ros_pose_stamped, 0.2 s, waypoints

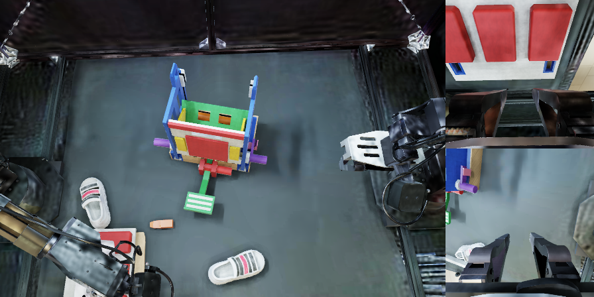R 2 -273 183, 0 29 -96, 4 -96 -29, 29. L -203 267 102, -1 50 -87, -100 2 2, 28. Camera -231 -17 837, 39 0 -92, -3 -100 -1
right_pose: {position: {x: 0.0024, y: -0.2733, z: 0.1831}, orientation: {x: -0.989, y: -0.018, z: -0.004, w: 0.149}}
right_gripper: {position: 0.0290}
left_pose: {position: {x: -0.2027, y: 0.2667, z: 0.1018}, orientation: {x: -0.675, y: 0.692, z: 0.188, w: 0.176}}
left_gripper: {position: 0.0279}

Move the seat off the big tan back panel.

right_pose: {position: {x: 0.0026, y: -0.2731, z: 0.1835}, orientation: {x: -0.989, y: -0.018, z: -0.001, w: 0.149}}
right_gripper: {position: 0.0296}
left_pose: {position: {x: -0.2012, y: 0.2654, z: 0.0943}, orientation: {x: -0.675, y: 0.687, z: 0.186, w: 0.194}}
left_gripper: {position: 0.0280}
